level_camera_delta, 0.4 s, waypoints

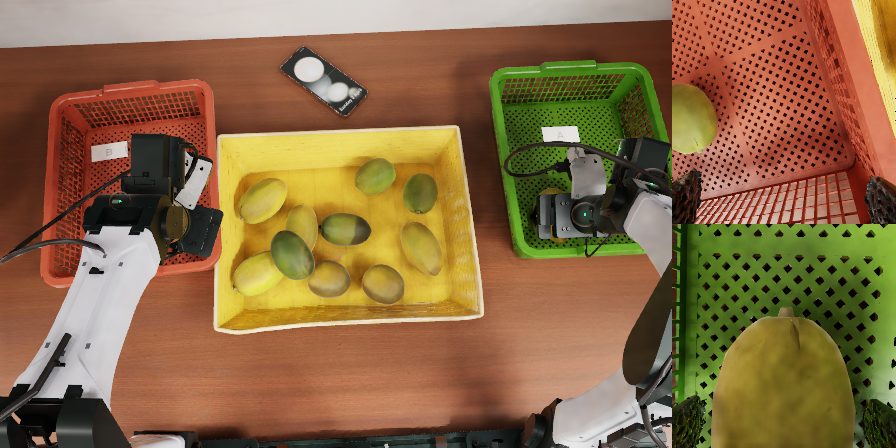R 351 864 330, -16 93 34, 99 14 10, 79. L -244 767 288, -17 92 35, 94 26 -23, 77. Camera 898, -1 94 35, 100 1 0

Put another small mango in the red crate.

R510467488497497500501 L558486515504507500501
